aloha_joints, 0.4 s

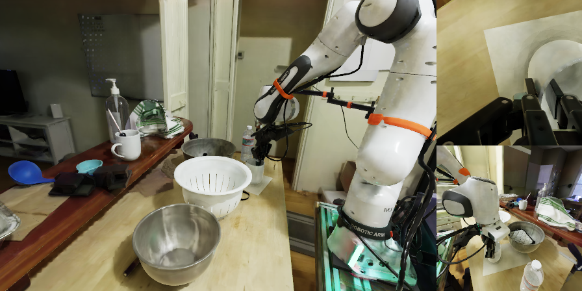R joints -19 -3 -17 -148 1 146 -15, 361 -253 84, 1 2 -100, 37 93 2, 17. Camera 212 636 512, 35 -86 -37, -92 -39 4
[-0.333, -0.054, -0.289, -2.585, 0.011, 2.546, -0.255, 0.19]

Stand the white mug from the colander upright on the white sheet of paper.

[-0.337, -0.147, -0.288, -2.560, -0.032, 2.430, -0.223, 0.85]
